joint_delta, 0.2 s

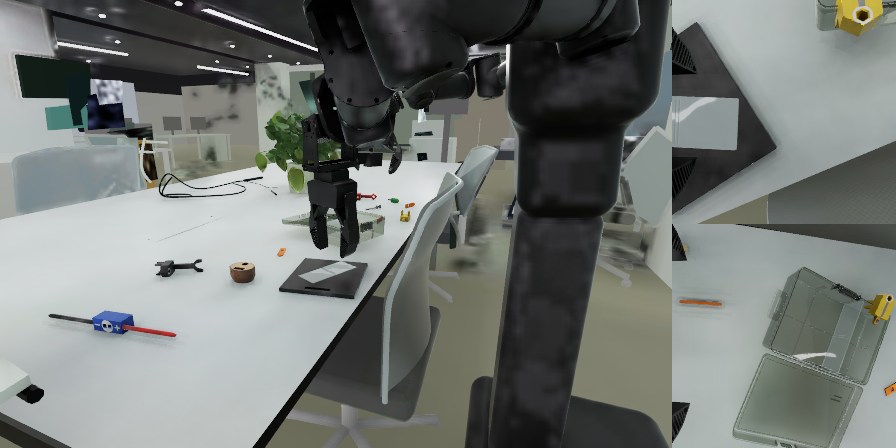R joints -74 -71 79 -120 -28 38 58, 413 -202 131, 4 45 -89, 100 1 5, 94. L joints -78 61 -98 -128 -7 45 -70, 362 201 45, 0 -4 -100, -91 40 -1, 62. Camera 89 833 297, 38 -89 -28, -92 -39 -1

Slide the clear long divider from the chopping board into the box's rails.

L498497482496477505493499
